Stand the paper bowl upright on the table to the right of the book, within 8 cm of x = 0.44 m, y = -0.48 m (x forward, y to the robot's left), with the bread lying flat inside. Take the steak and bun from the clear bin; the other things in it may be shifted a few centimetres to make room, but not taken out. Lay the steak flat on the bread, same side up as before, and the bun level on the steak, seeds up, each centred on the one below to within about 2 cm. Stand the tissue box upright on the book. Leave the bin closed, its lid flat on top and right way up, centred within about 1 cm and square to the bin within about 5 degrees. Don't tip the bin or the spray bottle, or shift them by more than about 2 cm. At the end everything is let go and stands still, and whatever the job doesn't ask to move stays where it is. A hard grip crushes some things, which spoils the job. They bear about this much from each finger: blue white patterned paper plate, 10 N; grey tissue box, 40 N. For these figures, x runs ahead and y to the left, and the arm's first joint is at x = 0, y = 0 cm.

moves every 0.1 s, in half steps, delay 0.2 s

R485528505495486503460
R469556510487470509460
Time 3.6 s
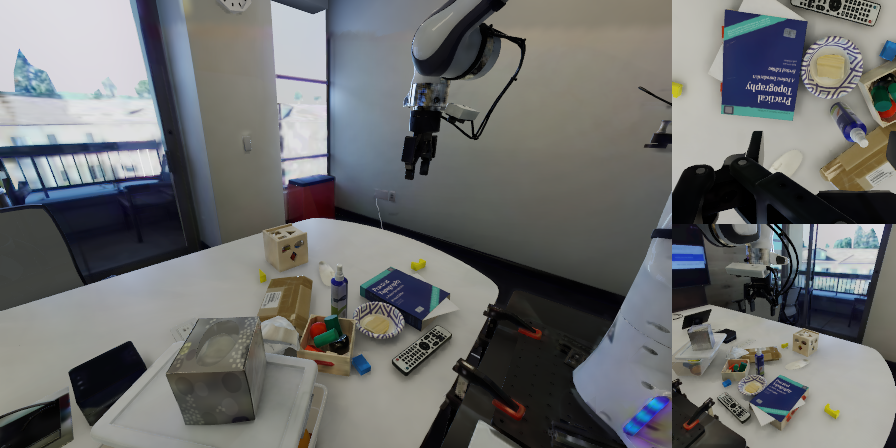C522 R551540423497600499436498423087e609434325

R447598519478450513460
R431626534473438516460
R420644549470430512470
R413654556467424511480
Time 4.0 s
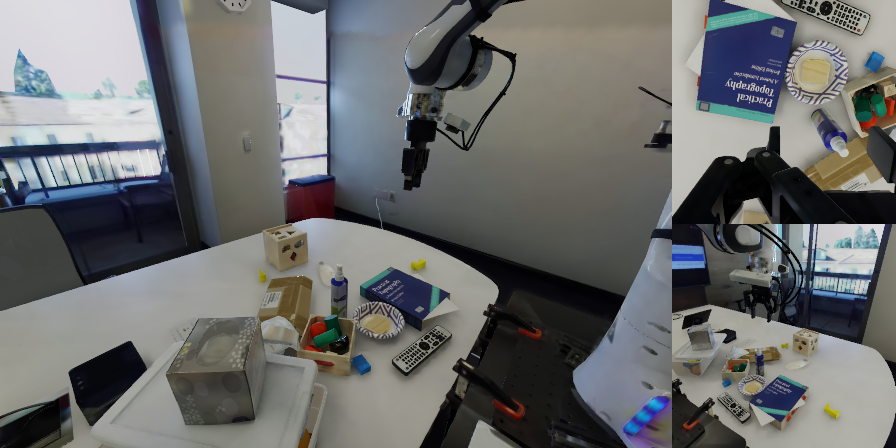C522 R547547421494599491449489414060e604436330

R411656555465422507489
R409656553462422506500
R412658548462426504500
R419658545464432501500
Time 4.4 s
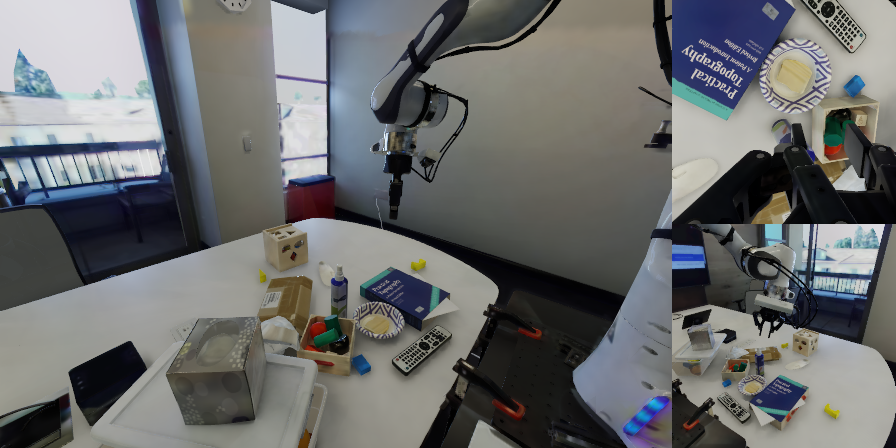C522 R537569425496596474484473405035e585446349

R430662538467442500500
R443666532471450500500
R462666522478460500500
R475666515484470499500
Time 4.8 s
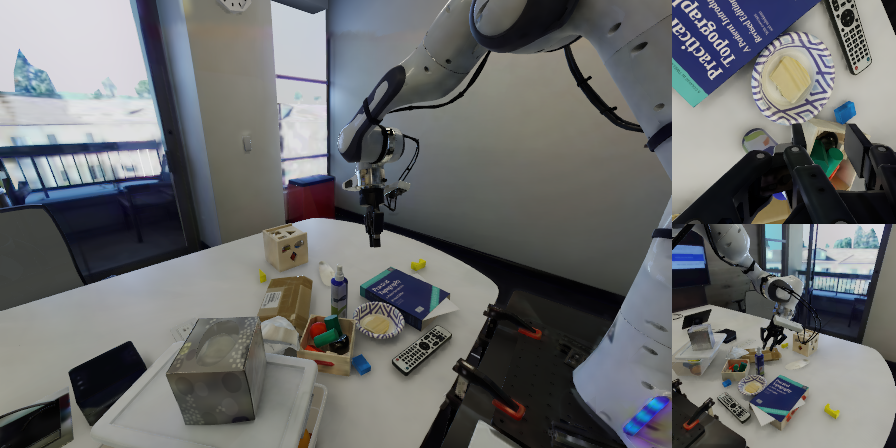C522 R527593428508591458515458411035e569467367

R487664507490480500500
R496662501494488501500
R495612507496492503500
R495562513499494504500
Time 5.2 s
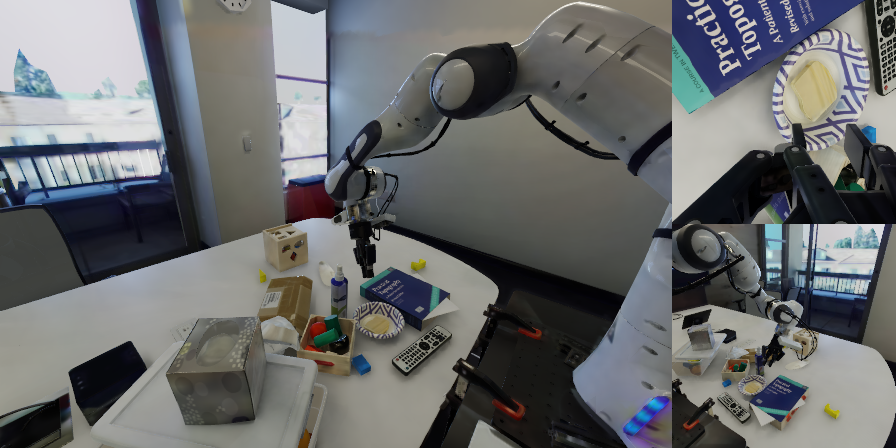C522 R524619426516587453526450417035e562487376

R490518522501496504500
R487494525501498506500
R490490520
R493492516
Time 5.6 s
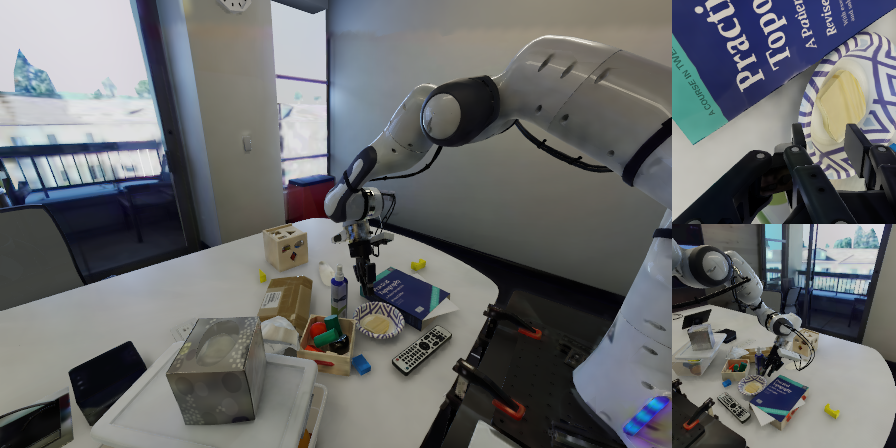C522 R524631425518586452527449418035e560497379

R498496509
hold
hold
R501502496
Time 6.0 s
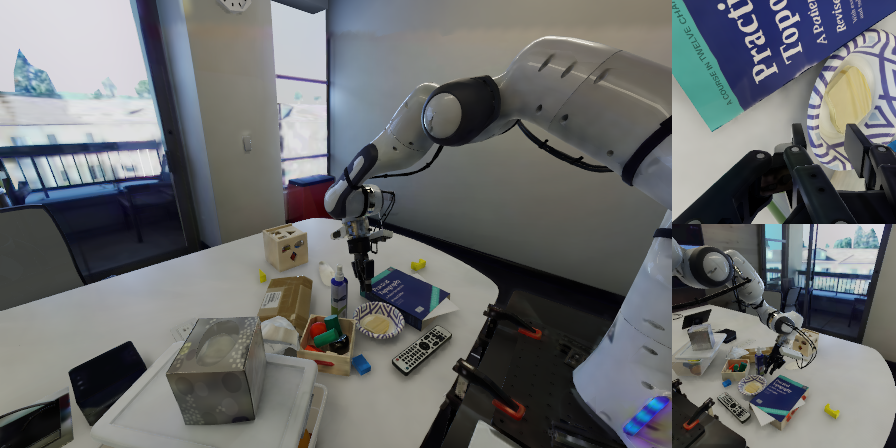C522 R523630428516587453528450418035e561497379

R501502496
hold
hold
hold
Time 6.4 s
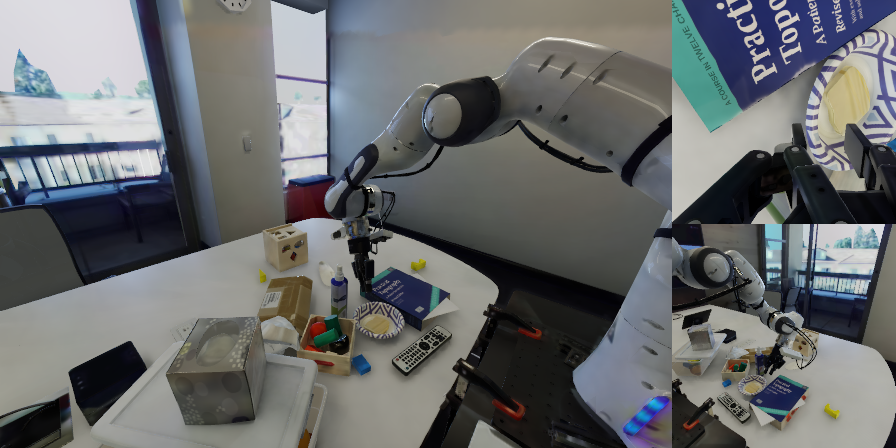C522 R523630427516586452529450419035e561498380

hold
R501512496
R502526489
R503538483
R502548479
R502552481
R502550481
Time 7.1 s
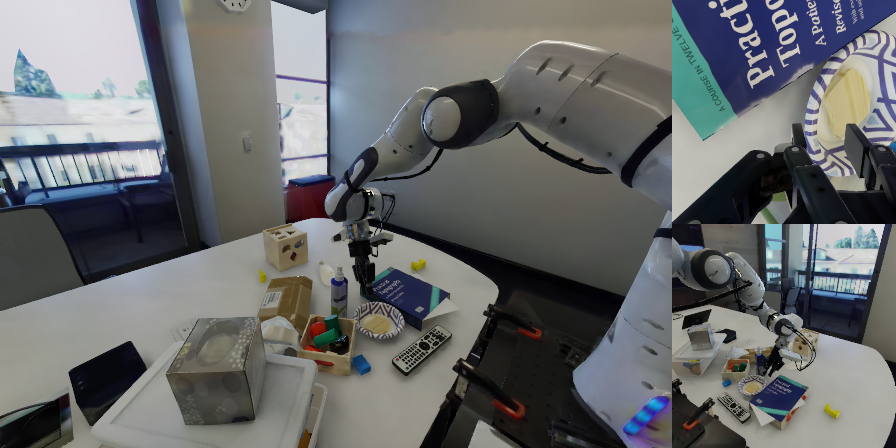C522 R524633425517586451529448419035e561499380

R503542483
R503532485
R503526485
R503522485
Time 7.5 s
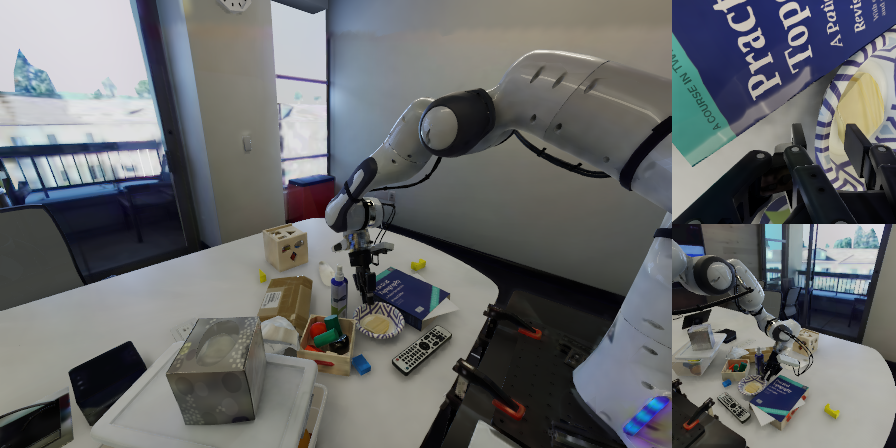C522 R524640423517585451529448420035e560502380

R502516489
R500510492
R499506496
R499504496
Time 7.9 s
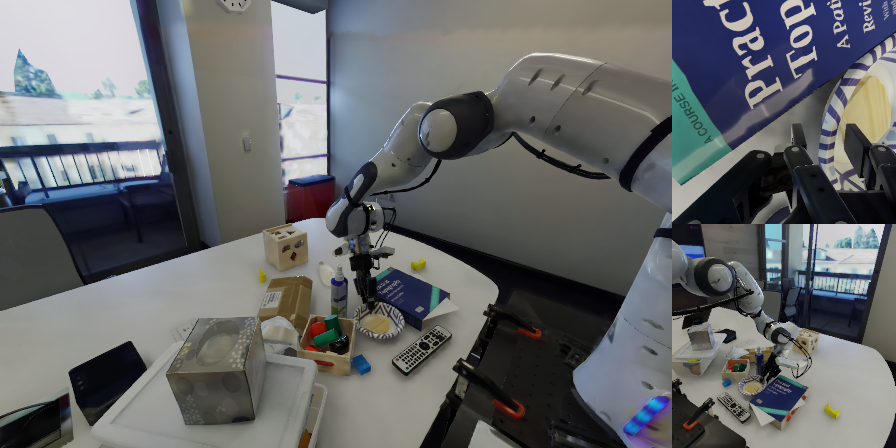C522 R525642421517585451529448420035e560503380

R500504498
R500504498
R499502496
R499498496
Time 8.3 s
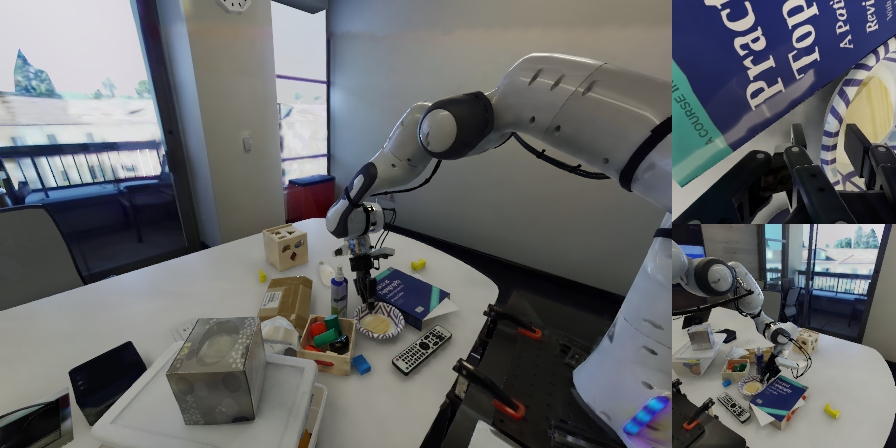C522 R525643421517586451529449419035e560503380

R499494496
R500492498
R500492498
R500494500
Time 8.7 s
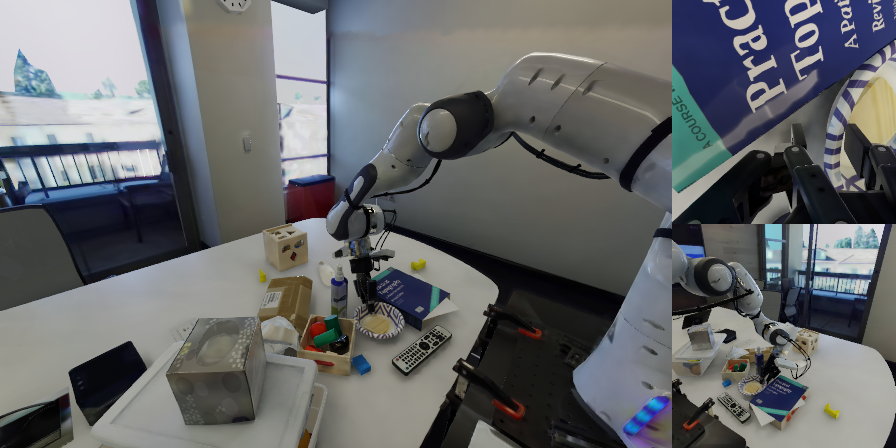C522 R525644421517586452529450419035e560503380

hold
hold
hold
hold
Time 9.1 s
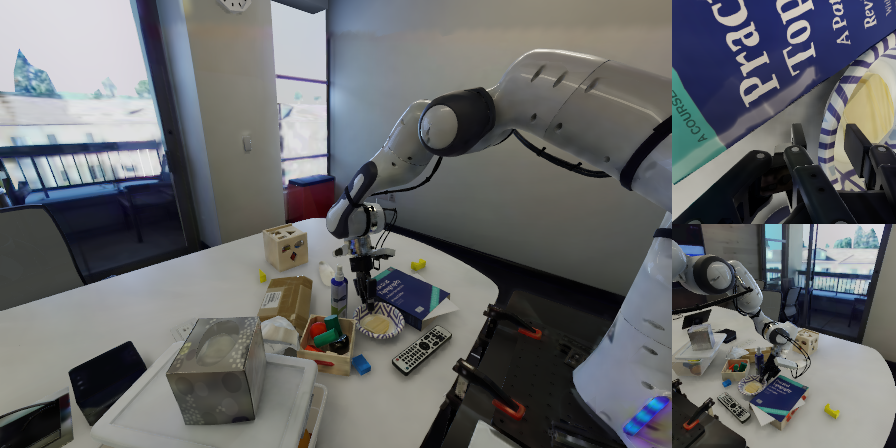C522 R524643421516586452529450419035e560502380

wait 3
R498502500500498500477
R498502500500498500477
R500502500500498500480
R500502502502500500490
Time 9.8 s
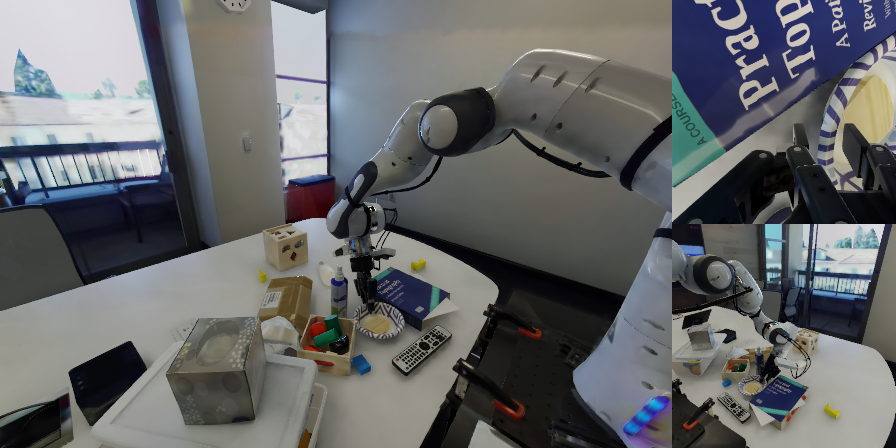C522 R525643421516586452529450419027e560502380

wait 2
R506478499
R509452496
R509452496
R507458493
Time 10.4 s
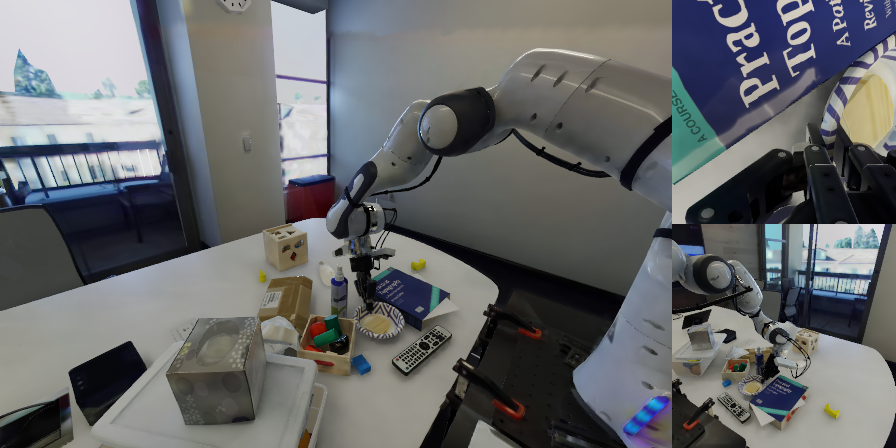C522 R525643421516587453529450419013e559502379

R507472493
R507482493
R507490493
R505492493
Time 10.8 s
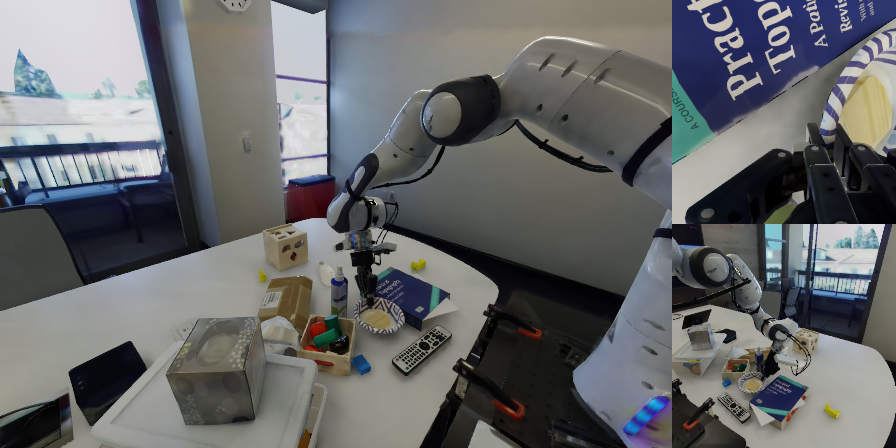C522 R525638421516587453529451418013e560497379

R503492495
R502494498
R500496500
hold
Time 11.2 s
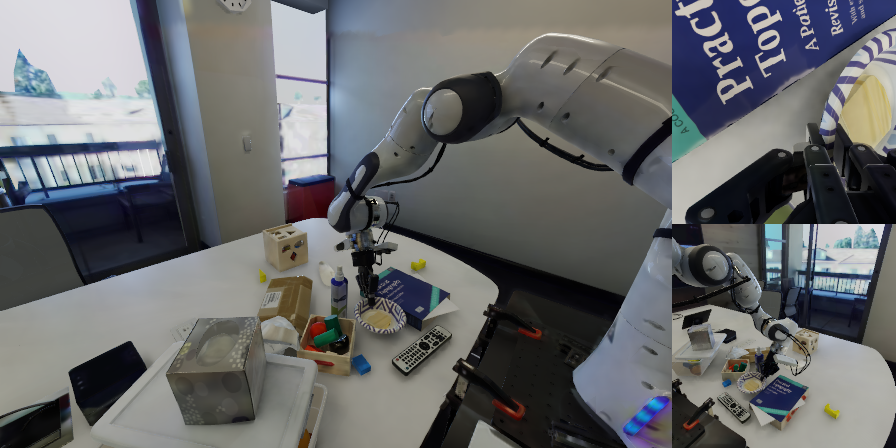C522 R526637420516587453529450418013e560496378

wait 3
R507478503
R513452505
R538424517500508498500
R560402527498518498500
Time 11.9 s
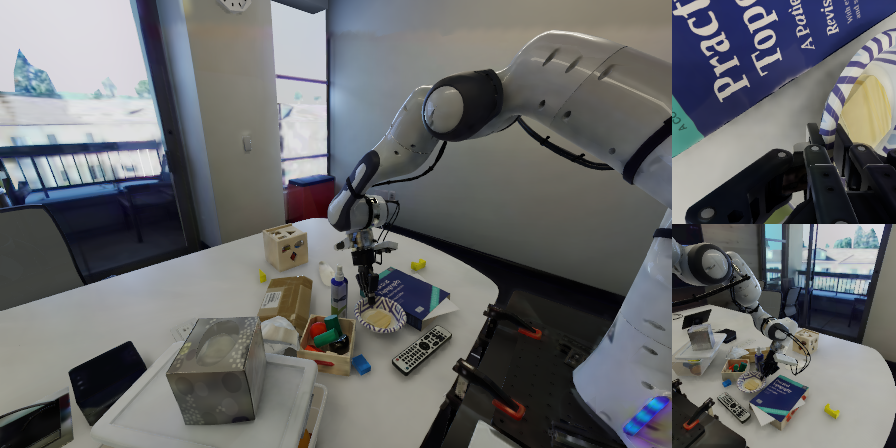C522 R526636420516587453529450418013e561494378

R596414542496536499500
R618434550494552501500
R629462556494564501500
R629480556494570501500
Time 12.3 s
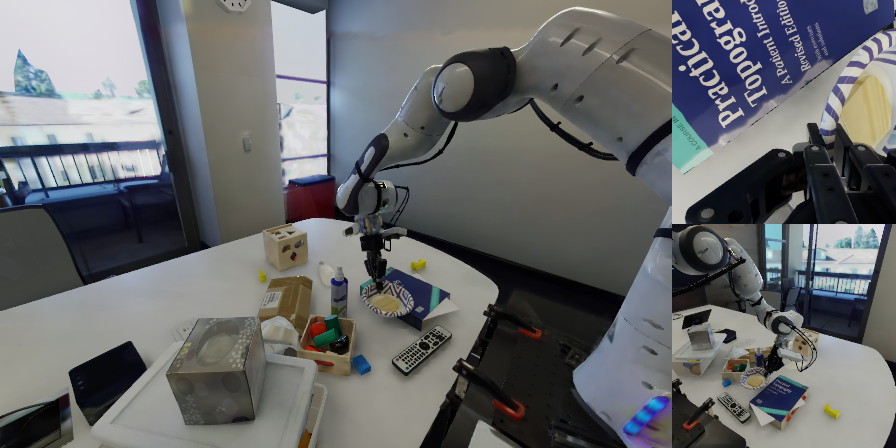C522 R535625426513588454522452415013e565486378

R622490557494572501500
R614492561496572501500
R609492566498572500500
R606492569498572500500
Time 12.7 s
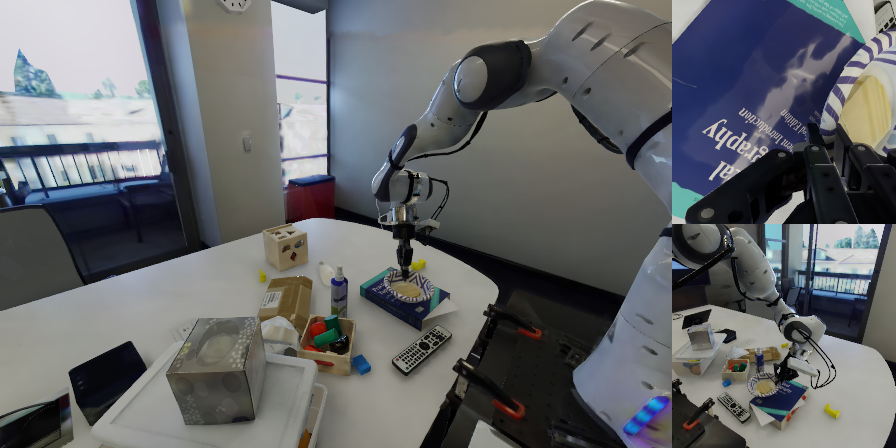C522 R557622436497587451495451413013e578482384

R606492572498574500500
R607492576498574500500
R608494582498574500500
R609494586498572502500
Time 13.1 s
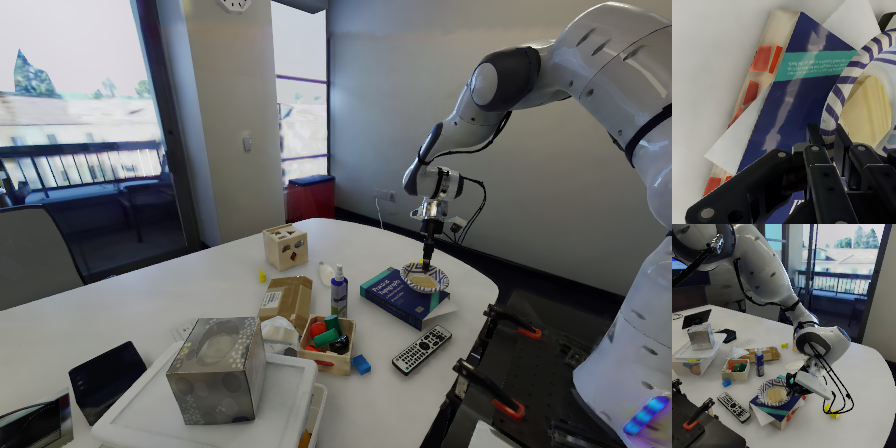C522 R577621446480587455465451420013e589482388

R608498591498572502500
R610504592496572503500
R610512592496572503500
R610518592495572503500
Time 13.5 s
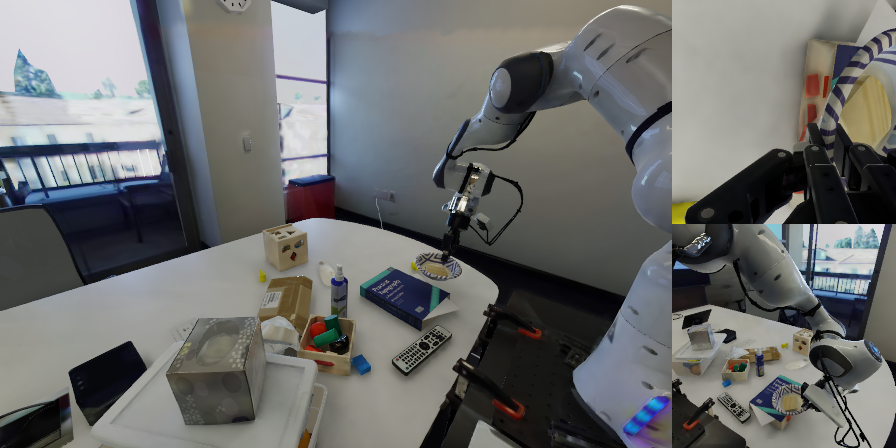C522 R596619457466588466440452436013e601483390

R601546588495574503500
R593572585495574503500
R567600570496564503500
R544618558496552503500
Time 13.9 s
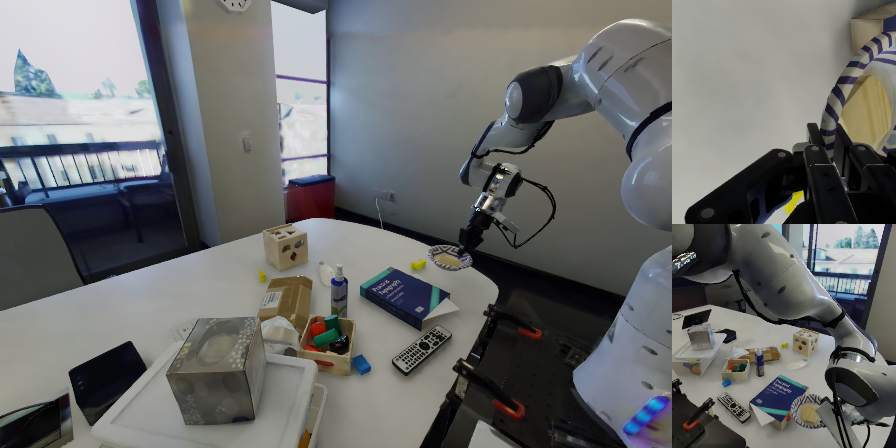C522 R613619466457588478423452458013e611486392

R517608545496534503500
R498592539496522503500
R491568535499514504500
R488550533501510504500
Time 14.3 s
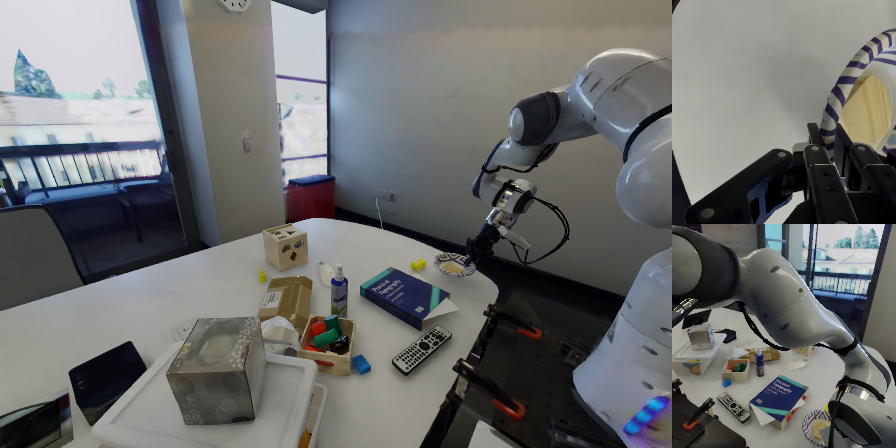C522 R624634472453587490415451481013e617498395

R492532530501508504500
R493520528501508504500
R495514525501508506500
R495510524501508506500
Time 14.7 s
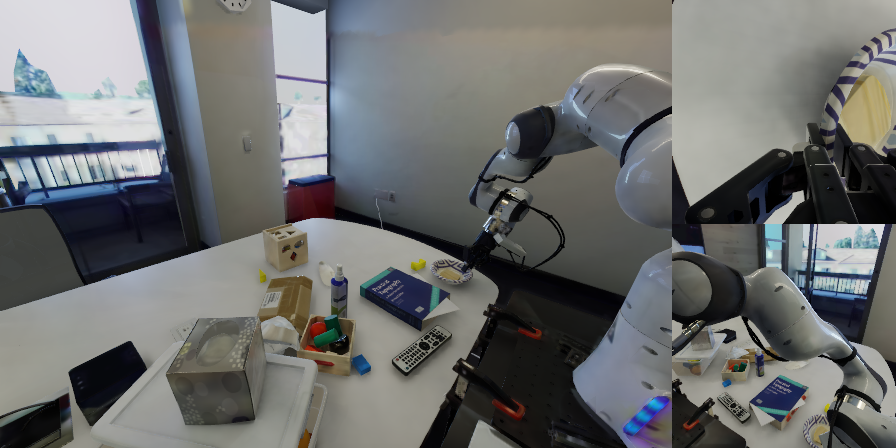C522 R623640473453588490414452483013e618505396

R494510522499508506500
R494512520499508504500
R493510516499506504500
R494508511
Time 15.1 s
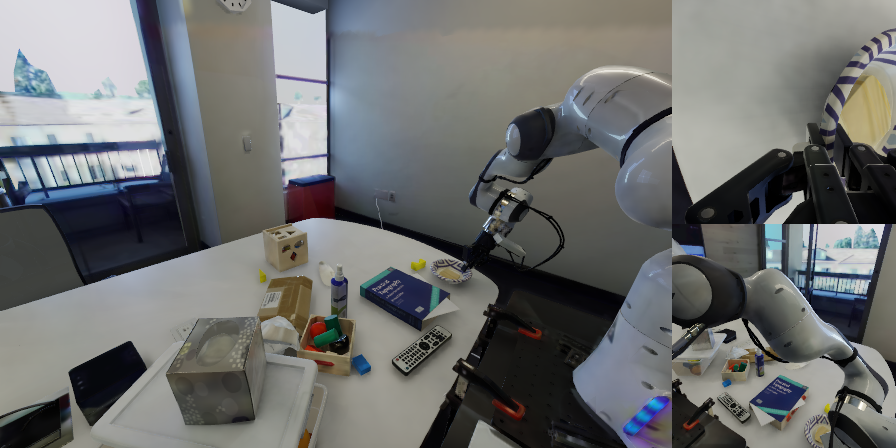C522 R623641474452587491414451484013e618506396

R495502507
R496498503
hold
R498496498
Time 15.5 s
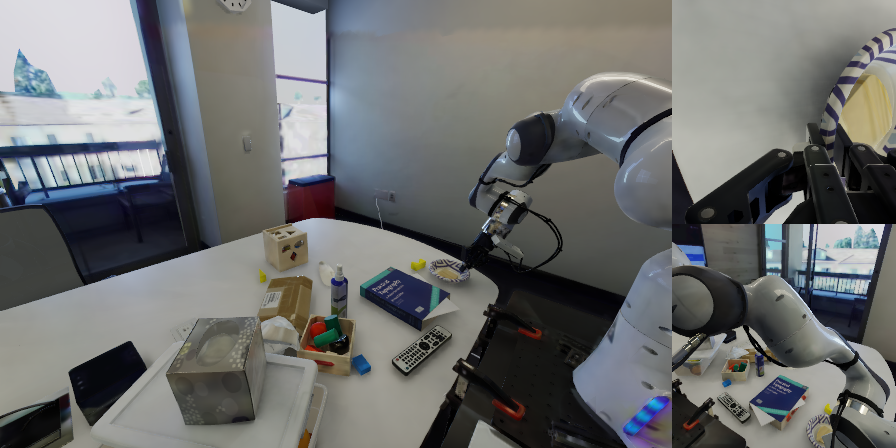C522 R623642476451587492414450486013e619508397

R499496496
R499498496
R501498496
R501498496
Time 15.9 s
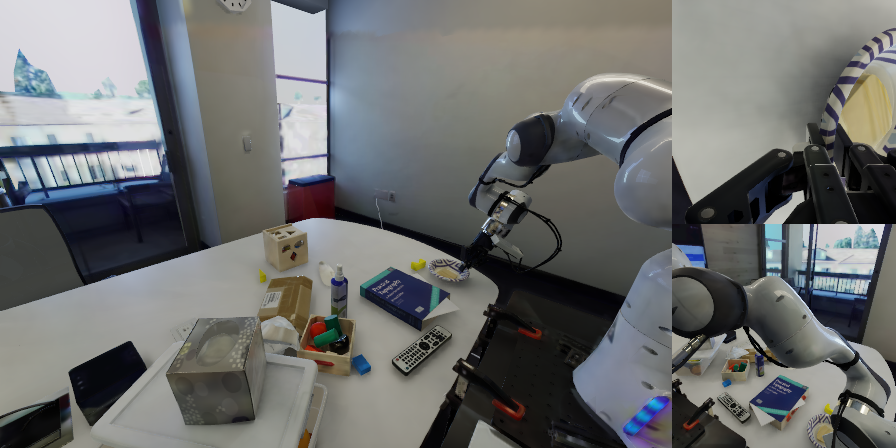C522 R623642477451587492415450486013e619509397

R501498496
R502498498
R502498498
R502498498
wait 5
R512478498500500500540
R522458500500500500540
R519416494500500498540
R512380487502500498536
R458368462501500494527
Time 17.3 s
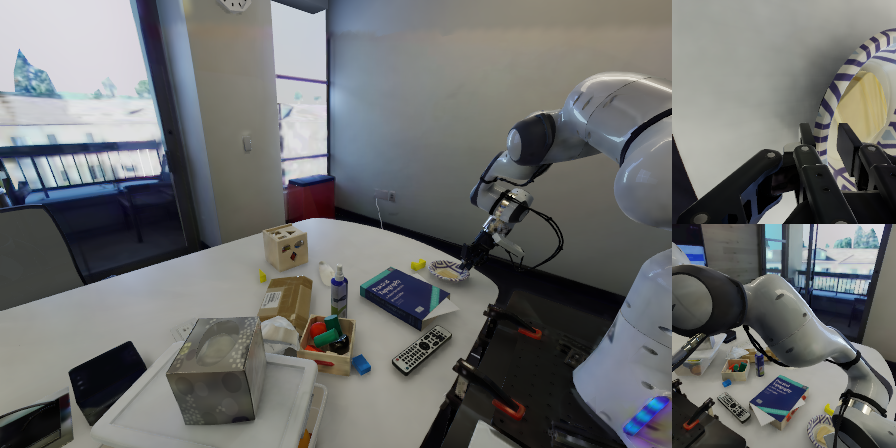C522 R624641477450586492415450486024e620508397

R405370435500500490517
R364382413499498486508
R345392401498500482500
R344396395500500480500
